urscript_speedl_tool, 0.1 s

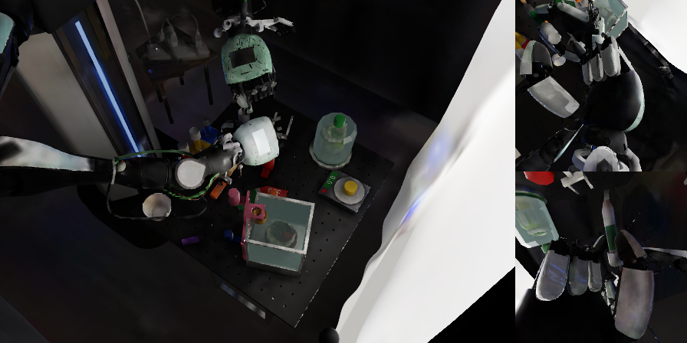R -30 766 565, -17 13 98, -98 -2 -17, 14, tips 43 93 66, 44 52 71, 24 75 5, 38 75 -8, 53 71 -22. L -22 687 578, -25 97 -5, 19 0 -98, 44, tips 20 -109 77, 22 -38 79, 16 -73 12, 32 -74 0, 49 -73 -10. Camera 902, 0 87 50, 100 0 0

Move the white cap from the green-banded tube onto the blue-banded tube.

speedl(in_tool([0.000, 0.000, 0.000, 0.00, 0.00, 0.00]), a=5) # right
rq_move(255) # right
set_thumb([0.000, 0.000, 0.000]) # right
set_index([0.000, 0.000, 0.000]) # right
set_middle([0.000, 0.000, 0.000]) # right
set_ring([0.000, 0.000, 0.000]) # right
set_little([0.000, 0.000, 0.000]) # right
speedl(in_tool([-0.015, 0.012, 0.022, 0.00, 0.00, 0.00]), a=5) # left
rq_move(116) # left
set_thumb([0.000, 0.000, 0.000]) # left
set_index([0.000, 0.000, 0.000]) # left
set_middle([0.000, 0.000, 0.000]) # left
set_ring([0.000, 0.000, 0.000]) # left
set_little([0.000, 0.000, 0.000]) # left
